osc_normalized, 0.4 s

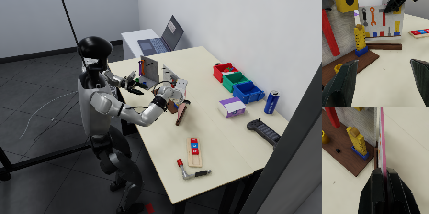R 405 -83 133, 50 53 -68, 74 -68 2, 4. L 256 78 126, 75 -65 -15, -65 -76 1, 59. Camera -80 -961 913, 30 71 -64, 92 -39 0

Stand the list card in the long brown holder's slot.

[0.001, 0.006, -0.015, -0.008, -0.005, 0.007, 1.00, 0.000, 0.000, 0.000, 0.000, 0.000, 0.000, -0.44]
